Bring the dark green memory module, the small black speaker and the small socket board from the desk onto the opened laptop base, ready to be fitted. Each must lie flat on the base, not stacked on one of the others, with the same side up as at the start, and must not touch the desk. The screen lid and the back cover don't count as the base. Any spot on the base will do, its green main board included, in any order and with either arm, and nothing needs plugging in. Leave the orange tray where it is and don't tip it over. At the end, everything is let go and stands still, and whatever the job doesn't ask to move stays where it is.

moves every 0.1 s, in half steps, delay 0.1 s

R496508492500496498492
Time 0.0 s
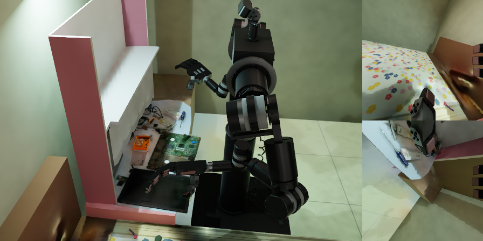C534 R512768761407536513514502599117e618762750 L497780519447584506564536567122e608746486

R490516484500490494492
R490516482502490494500
R490516484502490494500
R490518484500490494500
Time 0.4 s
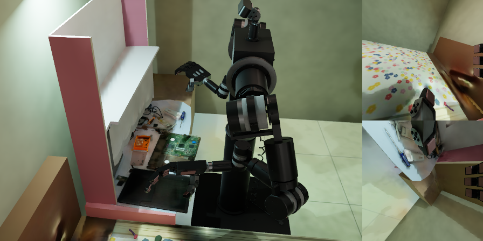C534 R510772758408539507508501600109e619761751 L497780519447584506564536567122e608746486

R492514484500492494500
R490514484500490494493
R490516484500490494493
R490516484502490494500
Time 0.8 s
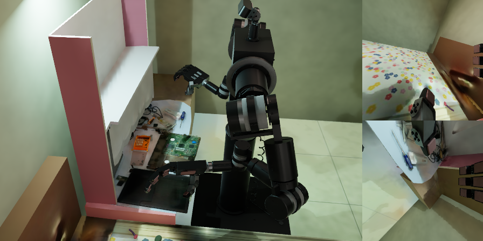C534 R508775754410544500500500600102e619761753 L497780519447584506564536567122e608746486

R490516482502490494500
R490518482500490494500e506498500
R490516484500490494500e508498500
R492516486500490494492
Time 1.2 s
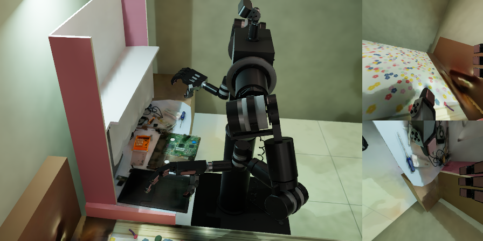C534 R506779750413548493492500600102e619761754 L497780519447584506564536567122e608746486

R490516484500490494492
R490516484502490494500
R490516482502490494500
R490516482500490494500
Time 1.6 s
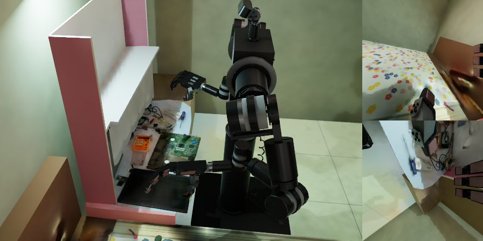C534 R504783746416553486484500599094e619761755 L497780519447584506564536567122e608746486

R490514484500492494500
R490514486502492494493
R490516484500490496493
R490516484500490494500
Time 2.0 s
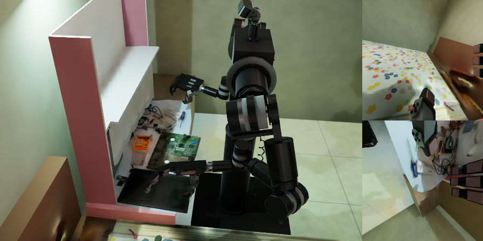C534 R502787742420557481477500597086e618761757 L497780519447584506564536567122e608746486

R490516484502490494500
R490516484500490494500
R490516484500490494500
R490514484500490496493
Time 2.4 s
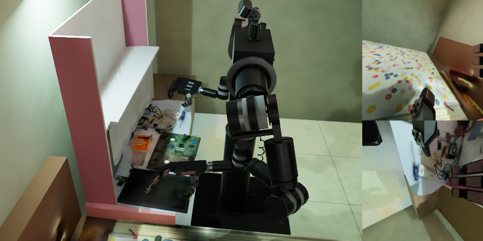C534 R500791739425561474469501595087e617761759 L497780519447584506564536567122e608746486

R490516484502490494493
R488516484502490494500
R488516482500490494500
R490516484500490494500
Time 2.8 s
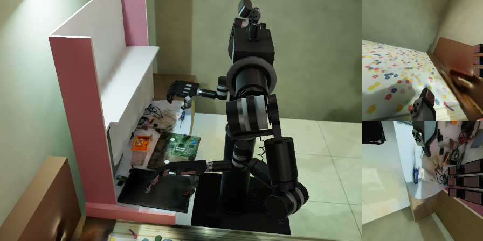C534 R497794734430564469461502592079e615761760 L497780519447584506564536567122e608746486

R490514486500492494500
R490514486502492494492e494500498
R490516482500490494492
R490518482500490494500
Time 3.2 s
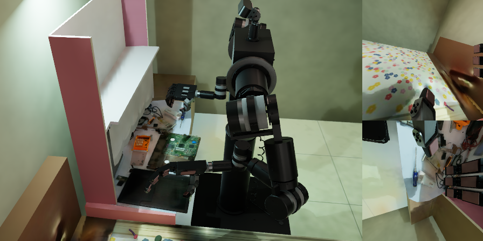C534 R495798731436568464454504589070e613761761 L497780519447584506564536567122e608746486

R488516484502490494500
R488516484500490494500
R490514486500490496500
R490514486502490494493
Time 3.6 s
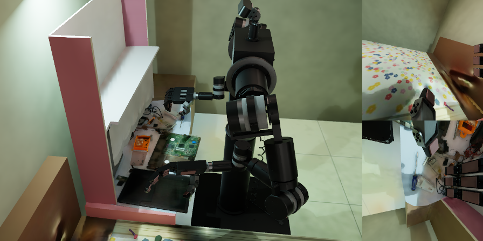C534 R493802727442571460448506585071e610761763 L497780519447584506564536567122e608746486

R488516484500490494493
R484516484500490494500
R486516486502490494500
R486514484500492496500
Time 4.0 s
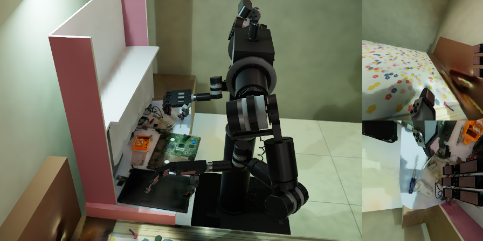C534 R491806723449574456441508580063e607761765 L497780519447584506564536567122e608746486

R488514486500492494500
R484514488500494496500
R478514490
R478514488500498498500
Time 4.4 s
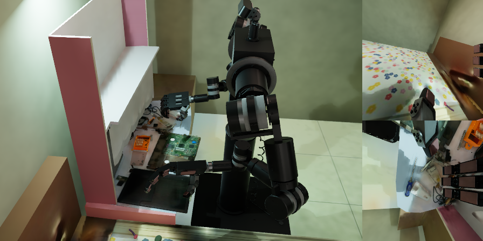C534 R487809720454576454438509578063e602761765 L497780519447584506564536567122e608746486

R480514490
R480514490500498500500
R480514490
R480512490500498500500
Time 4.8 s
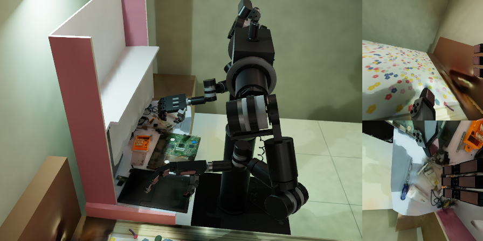C534 R483813718455576453436510577063e598762763 L497780519447584506564536567122e608746486

R482508492
R484508496
R484508496
R486506496
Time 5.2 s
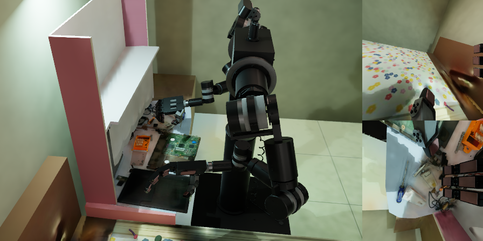C534 R479815717456576453436510576063e595762761 L497780519447584506564536567122e608746486

R486506496
R488506496
R490504496
R490504496
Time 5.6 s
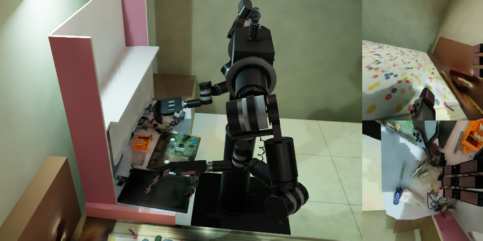C534 R477816716456576453436510576063e593762760 L497780519447584506564536567122e608746486

R490504498
R492504498
R492502498
R492502498
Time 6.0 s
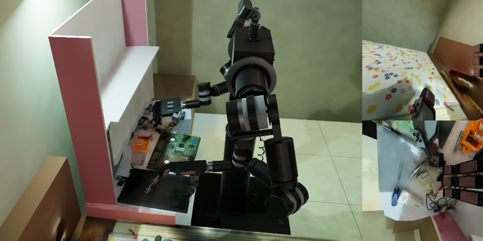C534 R475817715456576453436510576063e591762759 L497780519447584506564536567122e608746486

R494502498
R496502498
R494502498
R494502498
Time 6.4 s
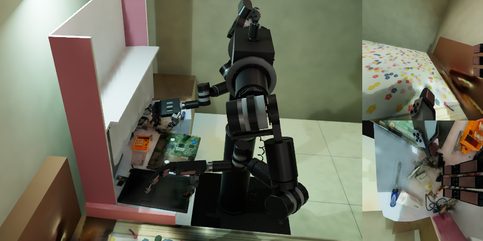C534 R474818715456576453436510576063e590762758 L497780519447584506564536567122e608746486

R496500498
R496500498
R496502498
R496502500
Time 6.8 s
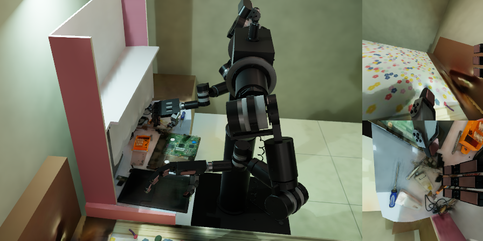C534 R473819715456576453436510576063e589762758 L497780519447584506564536567122e608746486

R494502500
R494502498
R496500498
R496500498
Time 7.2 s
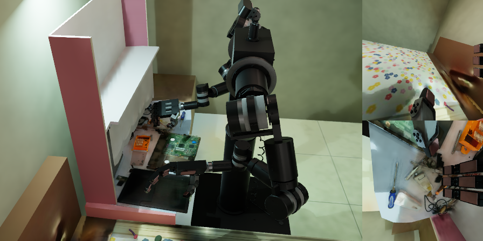C534 R472819714456576453436510576063e589762757 L497780519447584506564536567122e608746486

R496502498
hold
hold
hold
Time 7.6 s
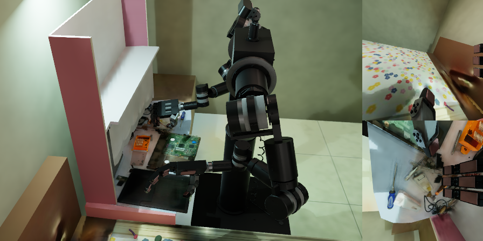C534 R472819714456576453436510576063e588762757 L497780519447584506564536567122e608746486

hold
R500500500
R502502502
R504502502
R504502500
R504504500
R504504500
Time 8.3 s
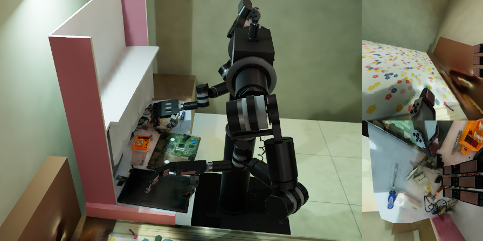C534 R472820714456576453436510576063e589763757 L497780519447584506564536567122e608746486

R504502502
R504502502
R504504500
R504504500
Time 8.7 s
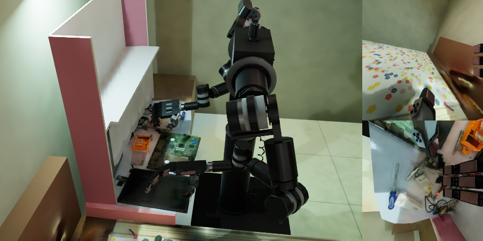C534 R473820714456576453436510576063e589763757 L497780519447584506564536567122e608746486

R504504502
R504504502
R504502500
R504502500
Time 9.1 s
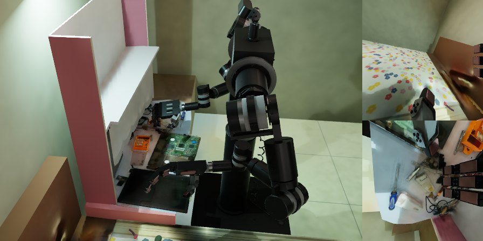C534 R474821714456576452436510576063e590763757 L497780519447584506564536567122e608746486

R504504502
R504504502
R504504502
R504502500
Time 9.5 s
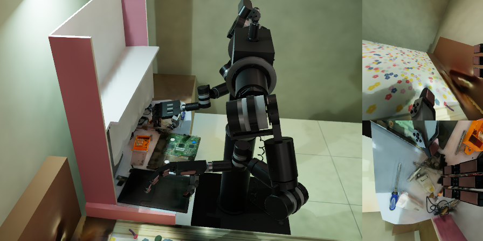C534 R475822714456576452436510576063e591763757 L497780519447584506564536567122e608746486

R504502500
R504504502
R504504502
R504504502
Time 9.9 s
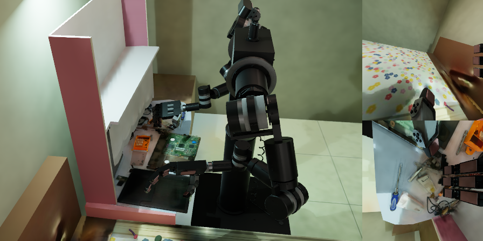C534 R475822715456576452436510576063e591763757 L497780519447584506564536567122e608746486

R504502500
R504502500
R502504502
R504504502
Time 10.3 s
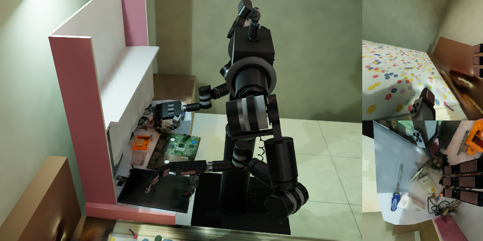C534 R476823715456576452436510576063e592763757 L497780519447584506564536567122e608746486

R504504502
R504502500
R504502500
R504504502
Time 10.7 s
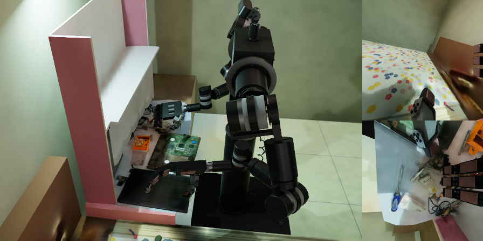C534 R477823715456576452436510576063e592763757 L497780519447584506564536567122e608746486

R504504502
R504504502
R504504502
R504504500
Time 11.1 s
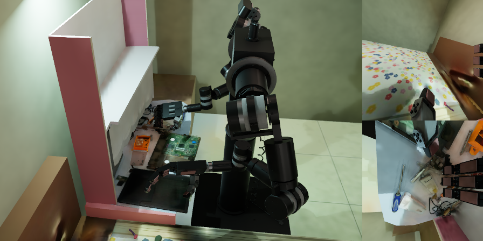C534 R478824715456576452436510576063e593763757 L497780519447584506564536567122e608746486

R504502500
R502502502
R500504500
R500504500
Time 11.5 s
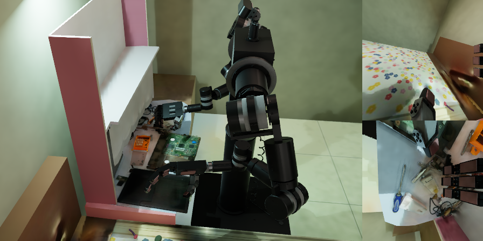C534 R478825715456576452436510576063e593763757 L497780519447584506564536567122e608746486

R500504500
R500504500
R500504500
R500504500
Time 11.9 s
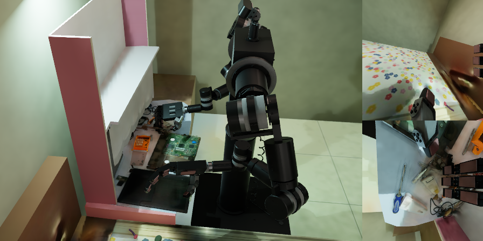C534 R478826715456576453436510576063e593763757 L497780519447584506564536567122e608746486

R500504500
hold
R500504500
R500506500
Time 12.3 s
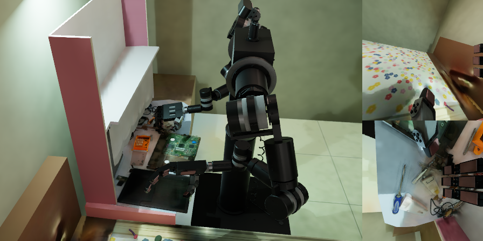C534 R478826715456576453436510576063e593763757 L497780519447584506564536567122e608746486

R500500500
R500500500
hold
hold
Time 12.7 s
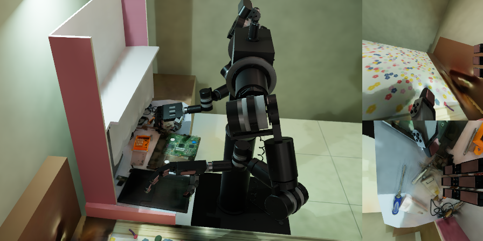C534 R478827715456576453436510576063e593763757 L497780519447584506564536567122e608746486

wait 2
R500504500
R500508500
R510504494500496500500
R522500488500494500500
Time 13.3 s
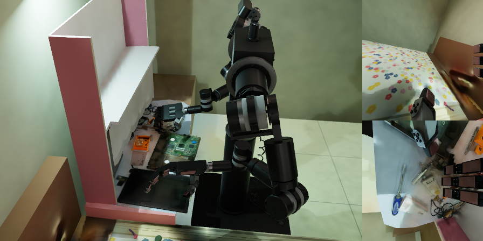C534 R478827715456576452435510576063e593763757 L497780519447584506564536567122e608746486

R526502490500494500500
R516502494
R516500494500496498500
R522500490500492498500
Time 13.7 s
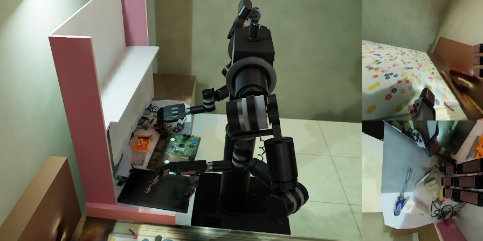C534 R483827713458576451432510573063e596763758 L497780519447584506564536567122e608746486

R526500490500492500500
R516502496
R516502496
R524500494
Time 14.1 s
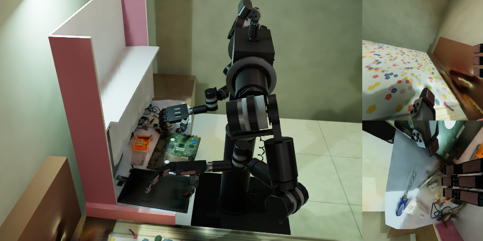C534 R487827711460576449429510570063e599762760 L497780519447584506564536567122e608746486

R528500492
R518502496
R516502496500498500500
R524500496
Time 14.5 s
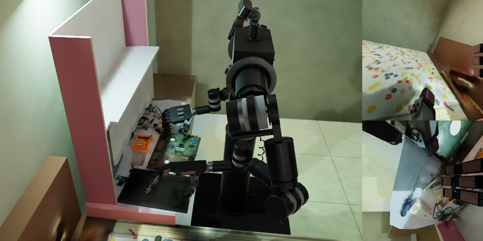C534 R491828710461576449429510570063e603762760 L497780519447584506564536567122e608746486

R528500496
R518500496
R518500498e522498494
R524500498e528498496
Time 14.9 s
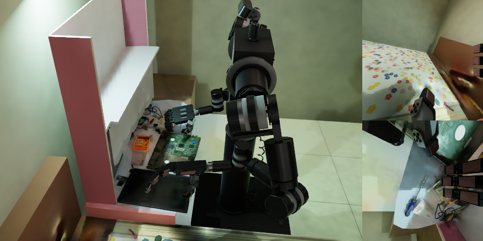C534 R496827709461576449429510569063e606762761 L497780519447584506564536567122e608746486

R528502496500498500500
R516502498
R516502500
R524500500
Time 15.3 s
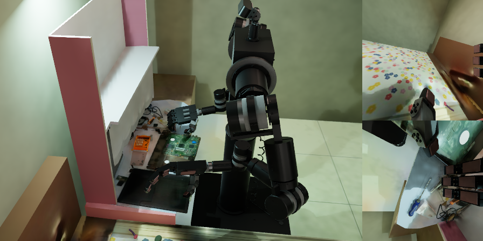C534 R501828708461576448428510569063e611762761 L497780519447584506564536567122e608746486

R528500502
R518500502
R518500502e524496494
R524500502e530496496
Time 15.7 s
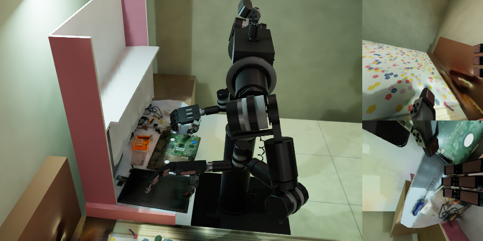C534 R505827709461576448428510569063e614761762 L497780519447584506564536567122e608746486

R528502502
R518500502
R518500502
R524500502
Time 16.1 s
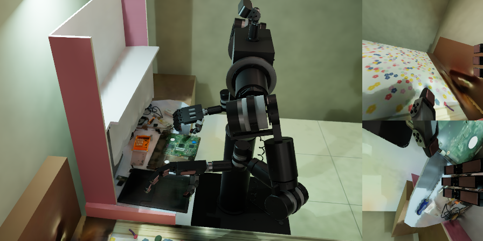C534 R510827709461576448428510569063e619760762 L497780519447584506564536567122e608746486

R528502504
R518502502
R518500502
R524500502
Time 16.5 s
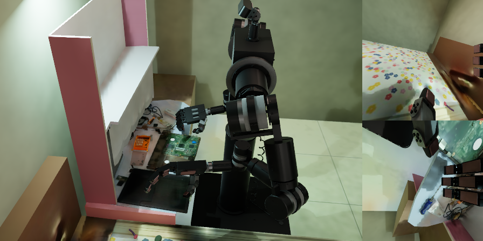C534 R515828710461576448428510569063e622759763 L497780519447584506564536567122e608746486

R528500502e530492496
R518500502e524494492
R506502502
hold
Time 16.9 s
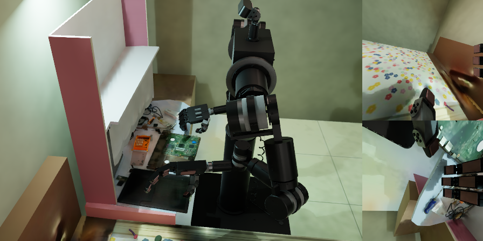C534 R519828710461576448428510569063e627758763 L497780519447584506564536567122e608746486

R500486500
R500470500
R494486502496494510500
R490504504494490520500
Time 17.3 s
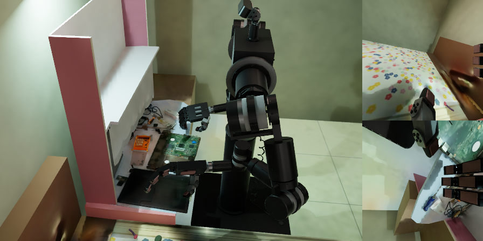C534 R519824710460575447427510568063e627757764 L497780519447584506564536567122e608746486

R492508508498490518500
R492508504498490516500
R492508504498490518500e496500502
R492508504498490516500e502502494
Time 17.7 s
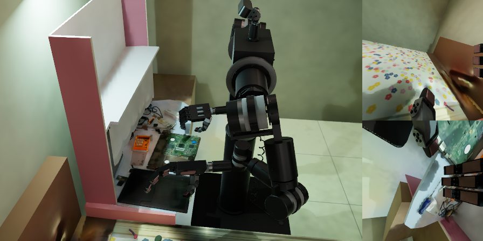C534 R517825710454566441422501562063e623757769 L497780519447584506564536567122e608746486

R496510506498492512500
R494506504498494512496
R494506502500494512500e498504488
R494506502498494510500e506504482
